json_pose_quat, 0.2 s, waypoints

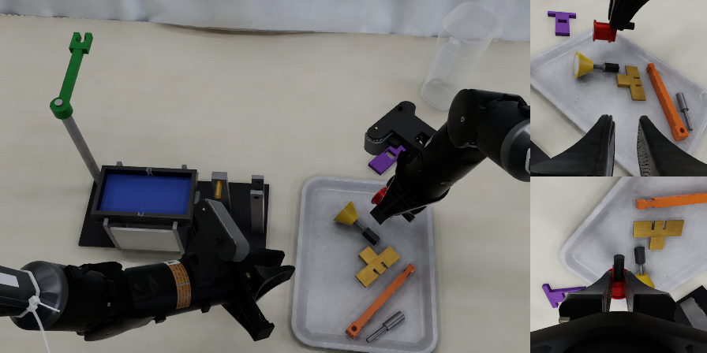R 344 -200 82, 7 17 -98, -70 71 7, 14. L 225 -41 112, 41 -77 -49, -81 -56 19, 16. Camera -15 -45 743, 50 4 -86, 8 -100 0
{"right": {"position": [0.344, -0.200, 0.082], "rotation": [0.065, -0.374, 0.923, 0.067], "gripper": 0.014}, "left": {"position": [0.225, -0.041, 0.112], "rotation": [0.306, 0.785, -0.358, 0.403], "gripper": 0.016}}

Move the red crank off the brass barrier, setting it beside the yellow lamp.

{"right": {"position": [0.371, -0.208, 0.060], "rotation": [0.064, -0.419, 0.902, 0.083], "gripper": 0.000}, "left": {"rotation": [0.306, 0.784, -0.359, 0.403], "gripper": 0.015}}
